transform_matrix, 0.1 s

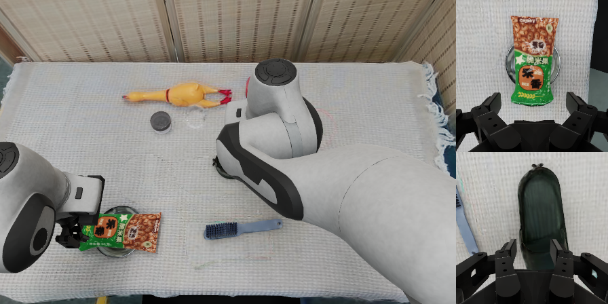R 575 -92 143, 1 -1 -100, 100 -4 1, 45. L 376 299 169, 0 0 -100, -100 -5 0, 85. Camera 224 -29 893, 42 2 -91, 6 -100 0
right matrix: 0.041 0.999 0.011 0.575 0.999 -0.041 -0.012 -0.092 -0.012 0.012 -1.000 0.143; gripper: 0.045
left matrix: 0.051 -0.999 0.002 0.376 -0.999 -0.051 0.001 0.299 -0.001 -0.002 -1.000 0.169; gripper: 0.085

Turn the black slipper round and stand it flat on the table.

right matrix: 0.046 0.999 -0.002 0.566 0.999 -0.046 0.000 -0.089 0.000 -0.002 -1.000 0.150
left matrix: 0.051 -0.999 0.000 0.376 -0.999 -0.051 0.000 0.299 0.000 0.000 -1.000 0.169
